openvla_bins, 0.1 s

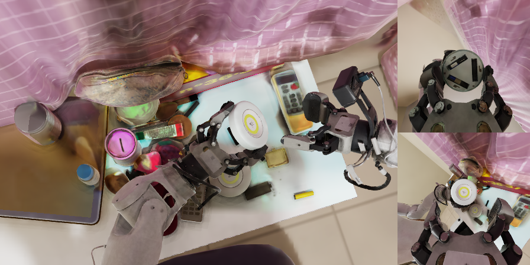R 163 -22 1034, -91 -23 34, 41 -56 72, 115. L 90 -13 1080, 78 -62 0, -61 -76 -24, 88. Camera 1288, 0 -21 -98

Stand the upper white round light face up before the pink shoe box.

121 129 132 128 128 128 247 128 128 128 128 128 128 103
